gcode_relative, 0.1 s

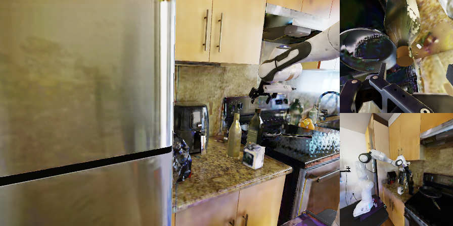R 595 -252 344, 42 -18 -89, 40 91 1, 88. Camera -168 653 507, 90 -37 -22, -38 -93 1

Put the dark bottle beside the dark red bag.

G4 P0
